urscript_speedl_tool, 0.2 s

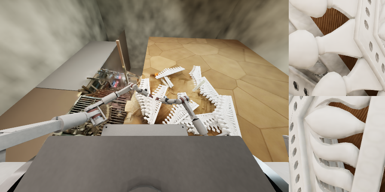R 162 770 487, -30 80 52, 88 44 -16, 78. L 62 770 543, 59 79 15, 72 -44 -54, 78. Base. Camera 948, 0 81 59, 100 0 0

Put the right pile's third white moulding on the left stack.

speedl(in_tool([0.080, -0.072, 0.094, 0.14, -0.14, -0.29]), a=5) # right
rq_move(0) # right
speedl(in_tool([0.042, -0.112, -0.029, 0.14, 0.16, -0.32]), a=5) # left
rq_move(0) # left
set_base([0.000, 0.000, 0.00])
